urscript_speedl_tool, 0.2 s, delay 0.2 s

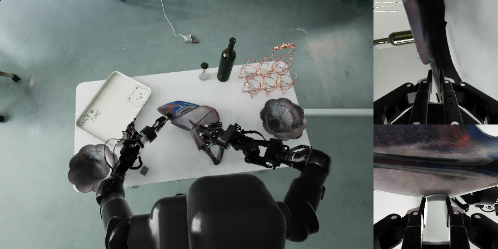R 53 1051 318, -78 41 48, -54 -5 -84, 27. L -104 1091 397, 66 19 73, -22 97 -5, 14. Camera 1166, -1 95 31, 100 1 0

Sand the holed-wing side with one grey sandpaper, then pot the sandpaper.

speedl(in_tool([0.005, -0.033, -0.006, 0.07, -0.02, 0.15]), a=5) # right
rq_move(255) # right
speedl(in_tool([0.000, 0.000, 0.000, -0.02, 0.03, 0.00]), a=5) # left
rq_move(255) # left
